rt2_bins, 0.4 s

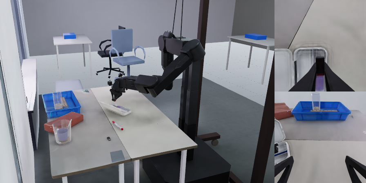R 444 -227 96, 93 1 -36, 2 -100 2, 99. L 483 -90 68, 20 -37 -91, -88 -48 0, 14. Camera 936 1691 797, -32 -88 -34, -94 34 0

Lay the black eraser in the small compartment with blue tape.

0 128 128 128 128 128 128 3 128 128 128 128 128 128 255
